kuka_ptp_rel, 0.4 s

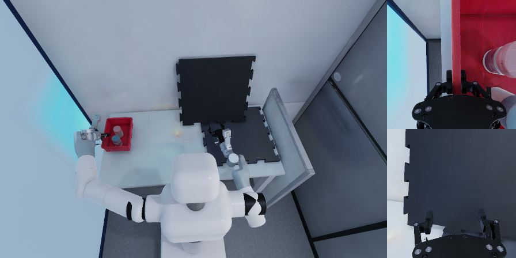R joints 0 18 -12 -102 17 1 4, 552 -157 182, 95 32 8, 32 -95 2, 70. L joints -62 61 62 -49 -62 45 -20, 567 584 82, 58 3 -82, 4 -100 0, 12. Camera -196 26 1246, 56 -3 -83, -4 -100 1

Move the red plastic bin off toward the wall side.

L: PTP_REL {A1 -1.25, A2 -2.58, A3 2.36, A4 8.01, A5 3.10, A6 -3.88, A7 -5.50}
L: GRIP(0.0)
